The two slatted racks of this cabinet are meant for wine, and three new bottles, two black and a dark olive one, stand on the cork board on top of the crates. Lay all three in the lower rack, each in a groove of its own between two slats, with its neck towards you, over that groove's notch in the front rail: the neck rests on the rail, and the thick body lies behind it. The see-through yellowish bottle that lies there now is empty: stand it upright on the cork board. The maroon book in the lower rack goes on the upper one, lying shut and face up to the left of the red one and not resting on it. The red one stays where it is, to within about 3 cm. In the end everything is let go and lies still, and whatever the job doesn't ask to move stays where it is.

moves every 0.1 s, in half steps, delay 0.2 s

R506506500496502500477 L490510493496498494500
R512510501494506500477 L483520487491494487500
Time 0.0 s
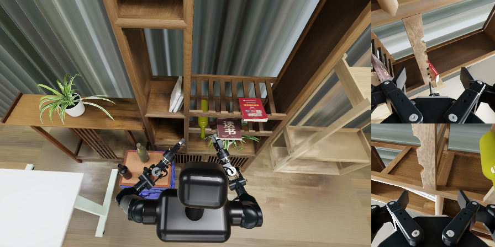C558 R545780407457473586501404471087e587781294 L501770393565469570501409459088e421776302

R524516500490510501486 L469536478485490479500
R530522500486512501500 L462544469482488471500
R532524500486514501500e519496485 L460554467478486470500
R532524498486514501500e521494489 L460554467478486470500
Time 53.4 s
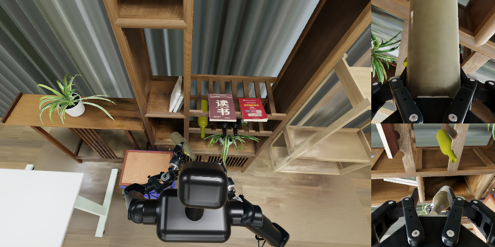C558 R549792362464508593499400508056e610766260 L501805398542502591465408518075e429776309

R485506485 L542476495509510511490
R485506491 L536480494507510511490
R479506491498496498500 L542484495507512515490
R477506490498494498500 L544476495509512513490
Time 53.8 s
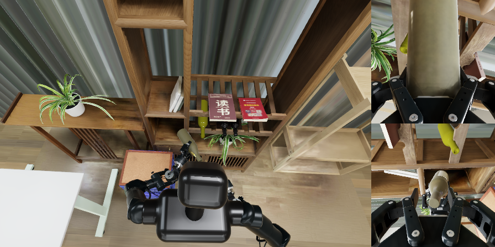C558 R544790358458507591498400507056e610765259 L514799397553502585481403514075e431774315

R486506495 L526486496506506506490
R488506497 L522488496504506504490
R488508497498496500500 L522490498504506506490
R488506497 L524486498506506506490
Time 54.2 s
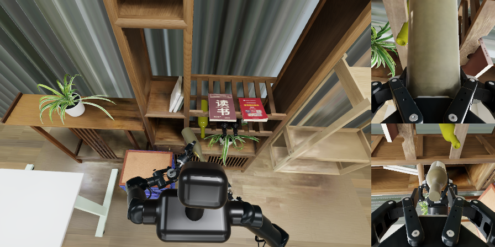C558 R540790357456507590498400507056e609766259 L520796396558502581489401511075e432773318

R490506497 L522488496504504504490
R492508497 L518490495504504504490
R492508497500498498500 L518490497504506504490
R492508497 L518490497504504504490
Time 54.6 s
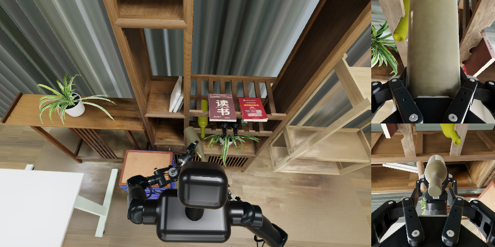C558 R538790357455507589499400507056e608767259 L524795395561504579494401509075e433771320

R492506497 L516490497504504504490
R494506498 L512492497
R498508498 L506494500
R500508498
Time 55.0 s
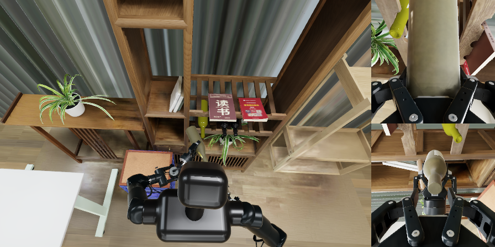C558 R536790356454506589499400506056e607768259 L526794395563504577498400507075e433771321

R500508498
R500506500
R500506500
R500506500
R502506500
R500504498
R500504498
R500504500
R502506500
R502506498
R500504498
R500504500
R495506518
R488508531
R490506529
R492504524
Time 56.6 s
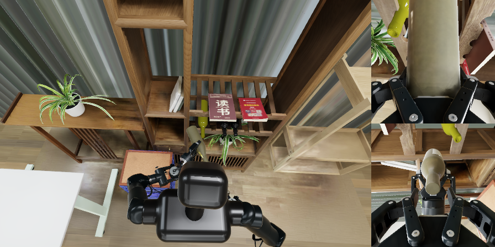C558 R535791359454507589498400507056e607769261 L527793395564504577498400507075e433770322

R493506522
R493504520
R493504516
R495504514
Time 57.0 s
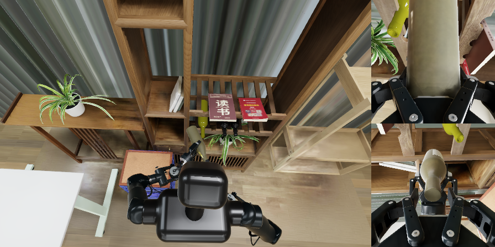C558 R533791363454506589498400506056e605772264 L527793395564504577498400507075e433770322

R495506514
R495506514
R497504512
R499504508498502498460
